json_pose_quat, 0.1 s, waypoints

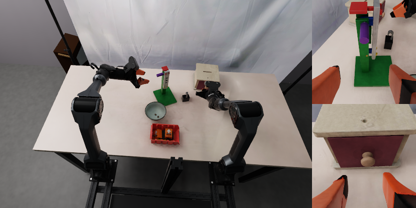R 470 -275 89, 81 -7 -58, -9 -100 -1, 44. L 450 113 222, 33 -80 -50, -92 -38 1, 60. Camera -193 48 943, 54 0 -84, 2 -100 2
{"right": {"position": [0.470, -0.275, 0.089], "rotation": [0.018, 0.887, -0.041, 0.459], "gripper": 0.044}, "left": {"position": [0.450, 0.113, 0.222], "rotation": [0.281, 0.719, -0.480, 0.416], "gripper": 0.060}}

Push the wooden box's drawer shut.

{"done": true}
